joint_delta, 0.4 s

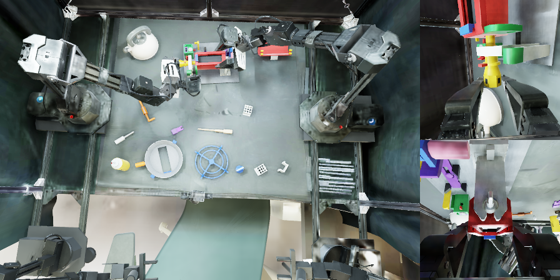R joints -39 9 32 83 35 -111, 188 -41 108, -8 79 -61, -99 -10 1, 52. L joints -2 13 34 71 58 -49, 170 109 89, 80 -19 -57, -58 -5 -81, 26. Camera -291 -28 1016, 18 0 -98, 4 -100 0

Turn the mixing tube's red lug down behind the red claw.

R500500500500500500459 L500506491498501504474
